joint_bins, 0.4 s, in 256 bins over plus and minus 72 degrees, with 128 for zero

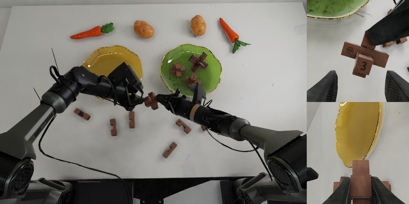R joints 29 93 -30 -39 -38 96, 295 -32 127, 52 74 -43, -2 -49 -87, 18. L joints -21 92 -61 -49 51 65, 293 46 167, 12 -65 -75, -86 -44 25, 42. Camera 0 0 850, 37 -1 -93, -2 -100 0

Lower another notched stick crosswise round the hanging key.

128 128 129 128 128 128 7 118 121 130 146 116 64 83
